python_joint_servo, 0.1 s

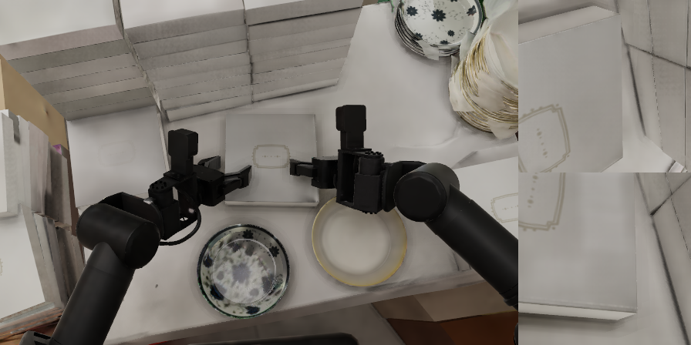R joints -37 -39 52 -88 -100 38 -34, 497 -110 55, 43 37 -82, 10 -93 -37, 69. L joints -20 23 -29 -89 49 46 -1, 506 45 51, 51 -59 -62, -44 -80 41, 73. Camera 221 14 987, 28 -2 -96, -8 -100 0
right.servo_j([-0.648, -0.672, 0.914, -1.541, -1.737, 0.663, -0.599])
right.gripper.move(0.069)
left.servo_j([-0.350, 0.394, -0.502, -1.561, 0.859, 0.804, -0.021])
left.gripper.move(0.073)

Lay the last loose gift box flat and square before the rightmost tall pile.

right.servo_j([-0.716, -0.609, 0.927, -1.396, -1.795, 0.749, -0.592])
right.gripper.move(0.068)
left.servo_j([-0.361, 0.368, -0.517, -1.517, 0.852, 0.801, -0.022])
left.gripper.move(0.072)
